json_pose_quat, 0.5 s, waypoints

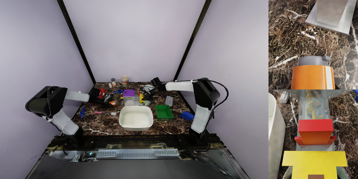R 323 -74 116, 3 76 -65, 100 -5 0, 42. L 311 239 45, 29 -69 -66, -93 -36 -4, 48. Camera -170 14 643, 76 -1 -65, -1 -100 0
{"right": {"position": [0.323, -0.074, 0.116], "rotation": [0.291, -0.656, -0.627, -0.303], "gripper": 0.042}, "left": {"position": [0.311, 0.239, 0.045], "rotation": [0.218, 0.746, -0.524, 0.347], "gripper": 0.048}}

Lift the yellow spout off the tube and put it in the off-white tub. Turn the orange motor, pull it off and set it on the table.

{"right": {"gripper": 0.031}, "left": {"position": [0.324, 0.240, 0.026], "rotation": [0.223, 0.761, -0.502, 0.345], "gripper": 0.037}}
